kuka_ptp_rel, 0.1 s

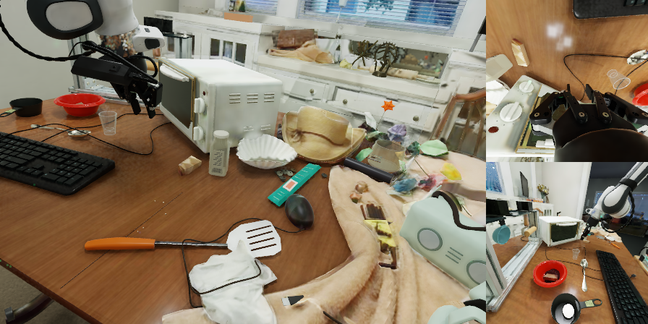R joints -29 15 20 -141 20 174 -38, 553 -96 102, 34 5 -94, -12 99 1, 43. Camera 21 -638 352, 81 37 -45, 47 -88 11

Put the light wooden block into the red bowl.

PTP_REL {A1 -7.66, A2 1.74, A3 4.80, A4 0.71, A5 2.78, A6 0.70, A7 -5.83}
GRIP(44.9)
